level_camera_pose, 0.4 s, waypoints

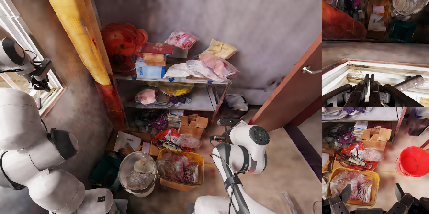R 359 722 411, 3 89 46, 100 -1 -4, 89. L -631 494 590, -4 98 17, -2 17 -99, 8. Camera 1524, 1 73 68, 100 -1 0
R590681353503589546600499496089 L342623398496598517498517401008

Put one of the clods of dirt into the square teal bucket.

L358629390494598519497519402000
